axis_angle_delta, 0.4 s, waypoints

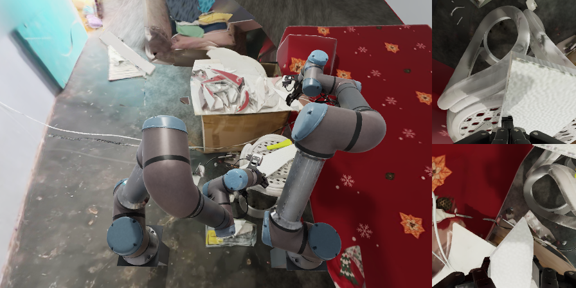R 718 -365 96, 9 7 -99, -64 77 0, 55. L 314 -188 29, 40 -51 -76, 78 63 -1, 1. Camera -142 38 1072, 51 0 -86, 2 -100 1

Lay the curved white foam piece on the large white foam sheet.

right position: 9.8 -2.3 -3.3; rotation: 0.11 -0.01 -0.99 30.5; gripper: 1.4
left position: 0.0 0.1 -0.4; rotation: 0.98 0.20 -0.02 0.6; gripper: 0.0
